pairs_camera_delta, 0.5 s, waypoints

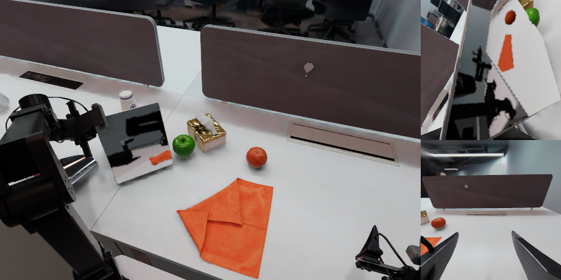R 396 205 518, 28 -71 64, 96 20 -20, 88. L -341 -34 766, 39 -6 92, 36 93 -10, 3. Camera 697, 0 -69 -73

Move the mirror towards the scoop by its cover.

R: position x=+0 y=+0 z=+0 | L: position x=-27 y=-32 z=+33 rotation rx=+0.0 ry=-0.7 rz=-0.5 grip=-3
